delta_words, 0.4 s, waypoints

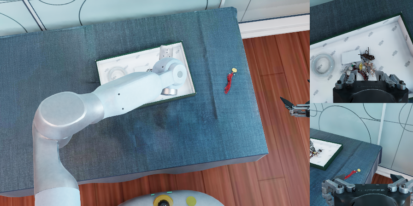R 429 1043 350, -41 59 70, 85 -2 53, 104. L 1 1217 449, -13 94 31, 99 15 -4, 43. Camera 1274, 0 96 28, 100 0 0

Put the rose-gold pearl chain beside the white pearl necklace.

L right 9 down 5 away 1 ccw 4 open 1
